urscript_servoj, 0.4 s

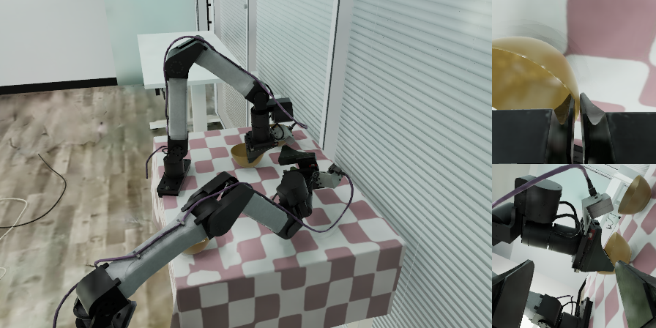R joints 44 164 118 69 -42 89, 371 243 138, 3 96 29, 30 27 -91, 86. L joints 11 94 57 -48 -12 -6, 246 388 51, 4 23 -97, 30 -93 -20, 5. Camera 336 -804 725, -8 86 -50, 100 9 0
servoj([0.7657, 2.8606, 2.0603, 1.2092, -0.7298, 1.5540]) # right
rq_move(3) # right
servoj([0.1862, 1.6453, 1.0015, -0.8452, -0.2130, -0.1092]) # left
rq_move(239) # left

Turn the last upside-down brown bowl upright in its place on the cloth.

servoj([0.7664, 2.8639, 2.0725, 1.2066, -0.7355, 1.5545]) # right
rq_move(1) # right
servoj([0.1771, 1.6776, 0.9891, -0.8552, -0.2787, -0.1255]) # left
rq_move(255) # left
